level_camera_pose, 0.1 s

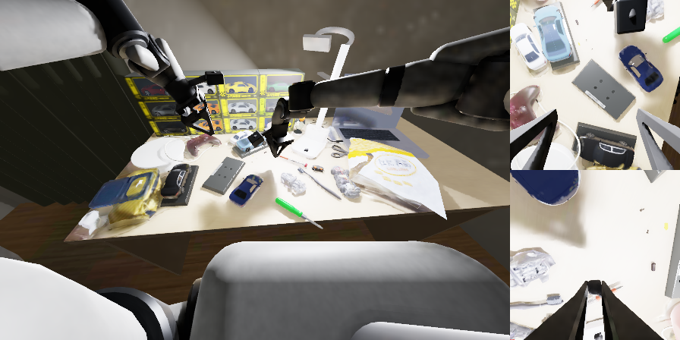R 81 355 433, -1 100 -2, -43 1 90, 15. L -140 214 403, 41 91 12, 31 -1 -95, 89. Base. Camera 419, 0 72 70, 100 0 0
R520589358499600498457501590015 L465554351541591512531499405089 B500500500

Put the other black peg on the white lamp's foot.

R530585366499600500462500593000
